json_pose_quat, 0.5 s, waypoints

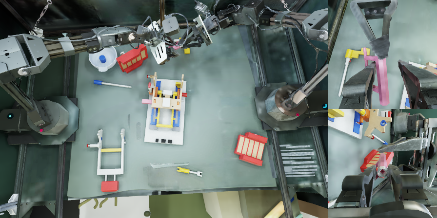R 230 -66 160, -21 88 -42, -6 41 91, 18. L 217 -44 150, 15 -71 -69, -98 -20 0, 37. Camera -204 20 861, 26 -1 -97, -6 -100 -1
{"right": {"position": [0.230, -0.066, 0.160], "rotation": [0.073, 0.080, -0.838, -0.535], "gripper": 0.018}, "left": {"position": [0.217, -0.044, 0.150], "rotation": [0.250, 0.711, -0.581, 0.307], "gripper": 0.037}}

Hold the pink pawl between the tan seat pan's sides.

{"right": {"position": [0.233, -0.067, 0.160], "rotation": [0.067, 0.079, -0.838, -0.536], "gripper": 0.000}, "left": {"position": [0.223, -0.035, 0.146], "rotation": [0.242, 0.721, -0.583, 0.287], "gripper": 0.038}}
